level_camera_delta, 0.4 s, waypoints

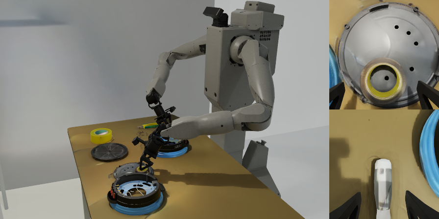R 24 830 1952, 50 84 -23, -41 -1 -91, 55. L -105 811 1443, -50 86 8, 15 0 99, 89. Camera 882, 0 34 94, 100 0 0

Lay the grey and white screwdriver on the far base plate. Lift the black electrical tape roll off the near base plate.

R509536496501501500501 L499543504500501499501
